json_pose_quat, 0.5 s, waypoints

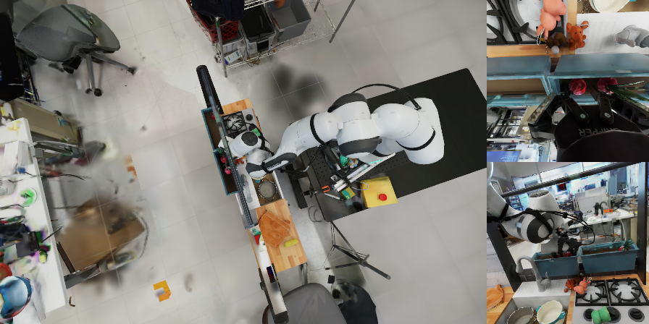R 778 -166 265, 42 0 -91, -3 100 -1, 59. Camera 721 45 1360, -4 -15 -99, -96 27 0
{"arm": {"position": [0.778, -0.166, 0.265], "rotation": [0.217, -0.014, 0.976, -0.003], "gripper": 0.059}}

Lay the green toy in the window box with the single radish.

{"arm": {"position": [0.752, -0.173, 0.333], "rotation": [0.212, -0.005, 0.977, -0.003], "gripper": 0.058}}
